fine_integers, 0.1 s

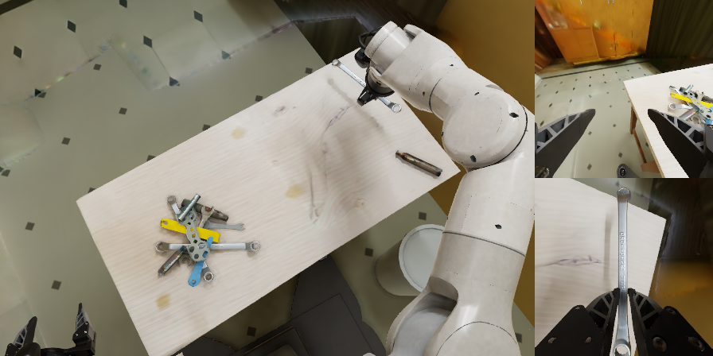R 464 -561 85, 15 -21 -97, 20 -95 24, 14. L 363 298 168, 81 -22 -55, -28 -96 -3, 82. Camera 158 -44 972, 28 -17 -95, -53 -85 0
46414,-56104,8466,28878,3203,1813,1398,36294,29842,16805,26457,-4014,14299,8240

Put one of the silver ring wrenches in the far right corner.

46047,-59903,5567,28624,1024,2357,0,36294,29842,16805,26457,-4014,14299,8240
